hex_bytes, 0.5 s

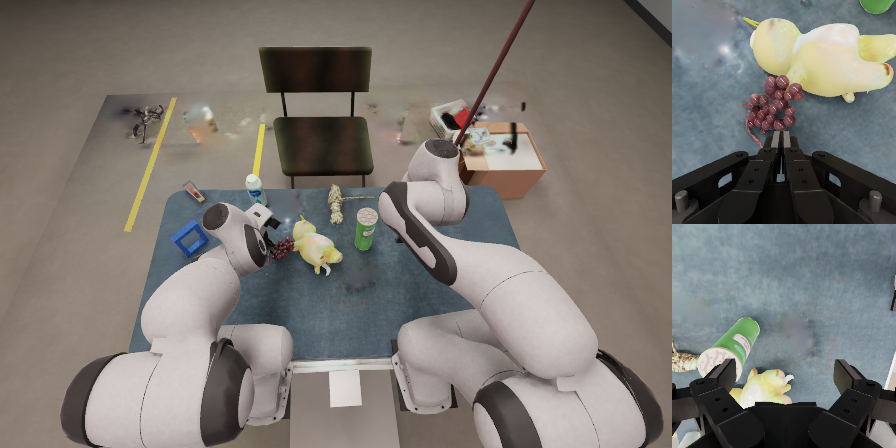R 178 807 466, -11 99 1, 6 2 -100, 85. L -209 934 466, 20 95 24, 79 -1 -62, 1. Camera 1109, 0 86 51, 100 0 0

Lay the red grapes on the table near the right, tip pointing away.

8038048008008008000027D77AC8437B58588C1830
